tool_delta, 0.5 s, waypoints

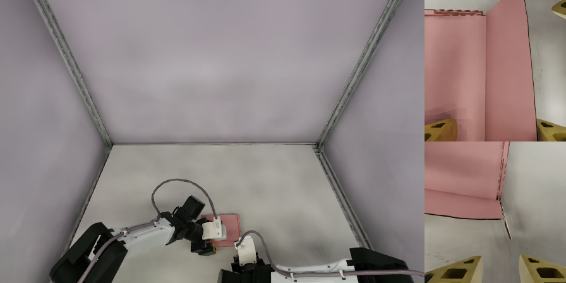R 119 799 237, 0 71 71, 98 -14 15, 23. L 13 807 288, 64 77 1, 2 -1 -100, 47. Camera 861, 0 71 70, 100 -1 0

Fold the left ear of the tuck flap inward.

R502498505499504500501 L497501500499498499501
